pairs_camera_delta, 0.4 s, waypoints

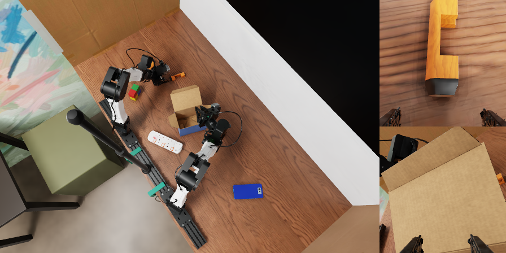R 51 -92 1241, -53 -77 35, 74 -22 64, 30. L -148 -298 1459, 64 -3 77, 37 88 -28, 50. Camera 1349, 1 -31 -95

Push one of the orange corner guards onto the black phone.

R: position x=+35 y=+49 z=-11 rotation rx=-9.5 ry=+1.5 rz=+8.5 grip=-1 | L: position x=+24 y=-2 z=+27 rotation rx=+0.0 ry=+0.1 rz=+0.0 grip=+1
